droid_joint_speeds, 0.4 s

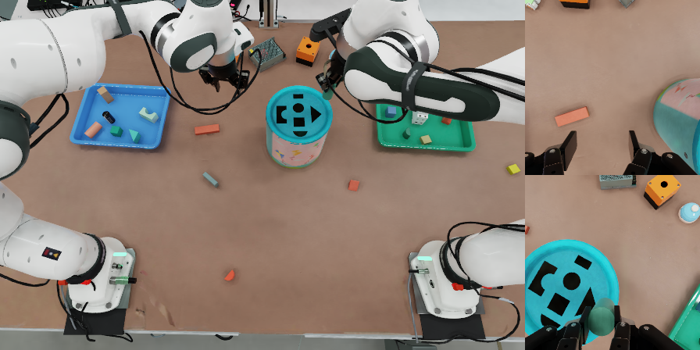R joints 17 -5 21 -123 2 131 8, 446 -164 301, 18 12 -98, 50 -86 -1, 30. L joints -17 14 -26 -109 12 125 -39, 485 130 228, 9 -1 -100, -17 -99 -1, 62. Camera -98 3 1024, 36 2 -93, 1 -100 -2

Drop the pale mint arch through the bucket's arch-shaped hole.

[0.12, 0.18, 0.07, 0.12, -0.13, 0.05, 0.19, 1.00, 0.08, -0.11, 0.11, -0.22, -0.04, 0.10, -0.29, 0.32]
